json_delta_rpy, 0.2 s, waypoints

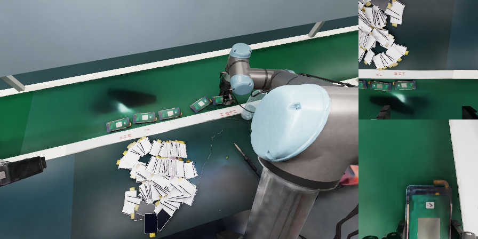R 684 -343 13, 0 0 -100, -99 13 0, 57. L 378 297 416, 46 -1 -89, 1 100 -1, 87. Camera 224 23 735, 48 -13 -87, -26 -97 0

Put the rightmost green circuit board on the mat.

{"right": {"position": {"x": 0.3, "y": 0.1, "z": 10.5}, "rotation": {"roll": -0.2, "pitch": 0.0, "yaw": 0.5}, "grip": 0.52}}
